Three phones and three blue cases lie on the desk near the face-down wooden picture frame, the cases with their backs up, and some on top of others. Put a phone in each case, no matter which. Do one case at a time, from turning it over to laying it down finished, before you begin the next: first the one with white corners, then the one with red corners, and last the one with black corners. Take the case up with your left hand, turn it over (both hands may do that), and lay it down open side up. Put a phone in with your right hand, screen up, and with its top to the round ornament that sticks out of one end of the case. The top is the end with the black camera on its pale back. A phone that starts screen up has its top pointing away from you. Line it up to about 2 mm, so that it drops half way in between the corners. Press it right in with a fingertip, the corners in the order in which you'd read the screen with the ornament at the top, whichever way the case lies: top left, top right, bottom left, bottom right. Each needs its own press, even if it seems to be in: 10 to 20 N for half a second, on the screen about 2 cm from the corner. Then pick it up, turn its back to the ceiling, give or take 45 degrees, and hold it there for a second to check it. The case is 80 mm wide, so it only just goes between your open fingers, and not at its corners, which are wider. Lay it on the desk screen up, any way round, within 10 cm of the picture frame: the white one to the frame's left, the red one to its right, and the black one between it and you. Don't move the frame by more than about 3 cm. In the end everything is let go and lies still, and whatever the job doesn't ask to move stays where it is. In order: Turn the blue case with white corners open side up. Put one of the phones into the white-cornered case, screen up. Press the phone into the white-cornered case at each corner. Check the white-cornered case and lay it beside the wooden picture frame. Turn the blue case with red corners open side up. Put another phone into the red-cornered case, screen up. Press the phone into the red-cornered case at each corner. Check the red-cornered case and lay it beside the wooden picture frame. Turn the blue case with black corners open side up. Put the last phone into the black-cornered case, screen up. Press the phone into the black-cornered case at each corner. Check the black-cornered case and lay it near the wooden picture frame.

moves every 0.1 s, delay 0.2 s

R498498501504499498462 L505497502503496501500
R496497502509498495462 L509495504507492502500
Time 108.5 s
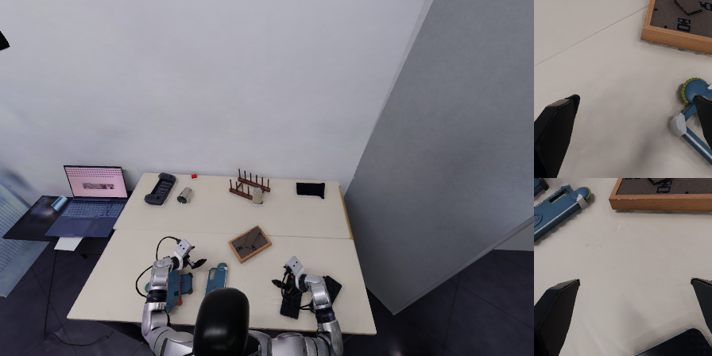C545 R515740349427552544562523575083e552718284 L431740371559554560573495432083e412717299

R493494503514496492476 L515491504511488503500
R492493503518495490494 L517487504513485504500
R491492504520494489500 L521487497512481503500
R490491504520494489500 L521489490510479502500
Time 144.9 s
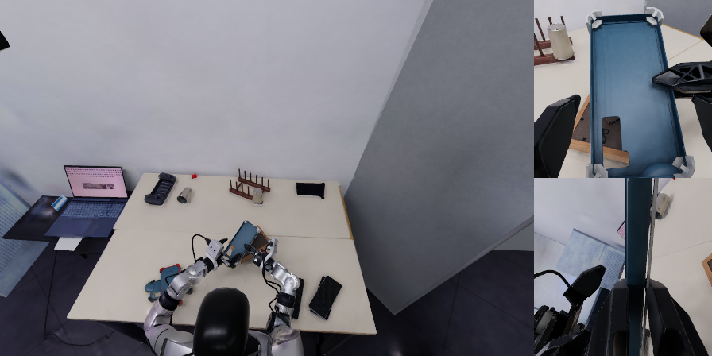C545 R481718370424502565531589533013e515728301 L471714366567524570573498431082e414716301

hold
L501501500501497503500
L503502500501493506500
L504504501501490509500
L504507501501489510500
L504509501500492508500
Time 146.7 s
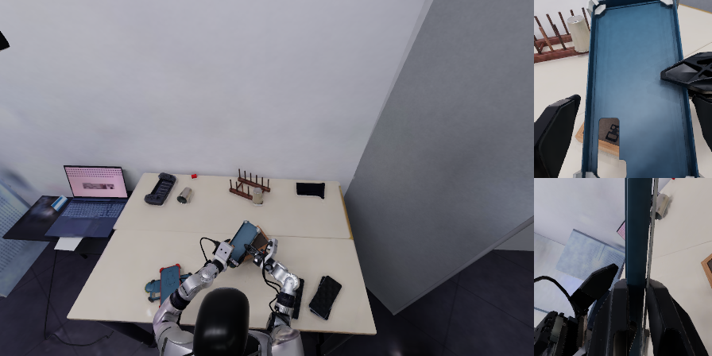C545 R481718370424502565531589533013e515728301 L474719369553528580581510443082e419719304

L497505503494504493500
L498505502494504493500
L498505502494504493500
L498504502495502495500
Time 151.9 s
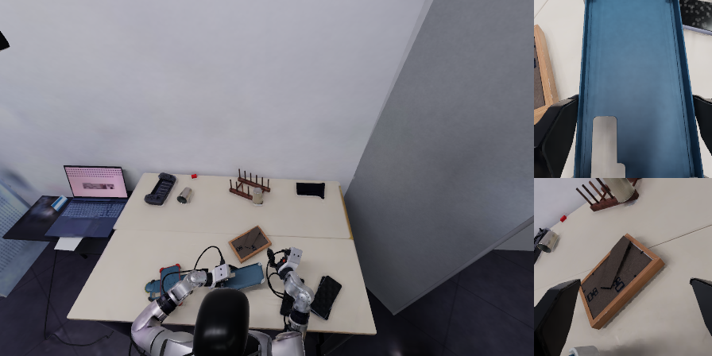C545 R515726366475537590584554501081e526732291 L475739342583554518516508402079e408711298

R526522475496511477500 L502522495493513513490
R524523471495509479500 L501521496494510511490
R522522470494508481500 L500520498495507509490
R517516476495507486500 L498516499497504506490
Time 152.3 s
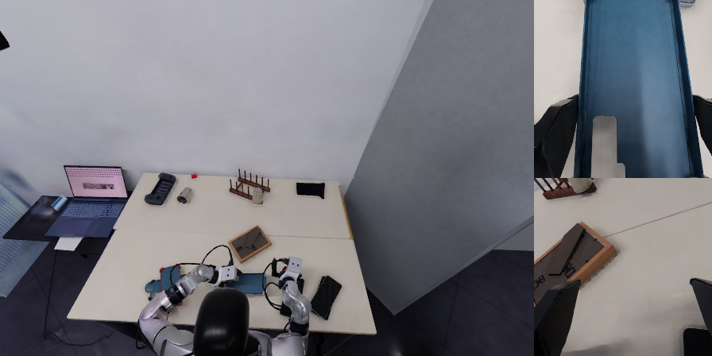C545 R522734358496545589594531488081e527733282 L478745340576564500496504400079e412711305

R515517475495507489500 L499513501498503504490
R513518473494506490500 L498512501
R513518473494506491500 L499511502
R511514479495505492500 L498509502
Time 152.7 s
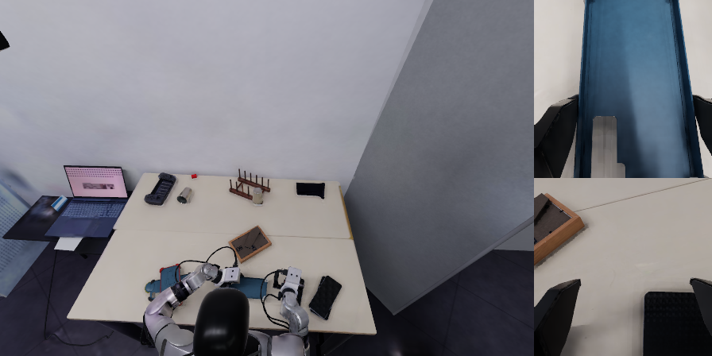C545 R526740349509551586597515481081e528733272 L478750339571569492490499401079e415711308

R509509487497504495500 L499507501500500501490
R509507488497504495500e507495488 L498506501
R509508487497504496500e508494487 L499505501
R508509486496503497500 L499505502
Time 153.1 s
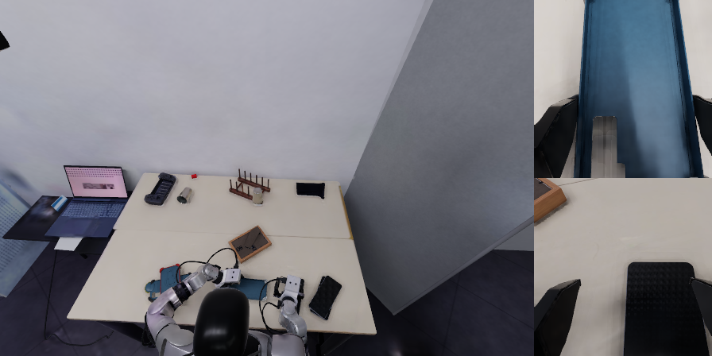C545 R527744343514554583597508478081e529732265 L478753339571570491489499401079e416712308

R506508489497503498500 L499505501
R507507490497503497500 L498505501
R507507489497503496500 L498504501
R509507489497504496500 L499504501
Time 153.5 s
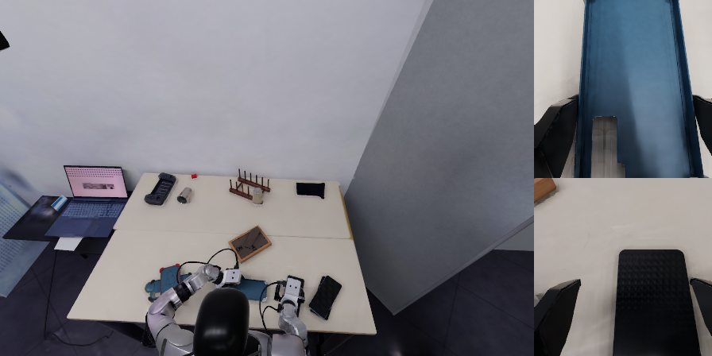C545 R528747340517557581597506476081e530731262 L478754339570570491488499401079e416712308

R509507489498504496500 L499504501
R508505492498503497500e507495492 L499503501
R507503494499502497500e507496495 L499502501
R506503496499502498500 L499502501
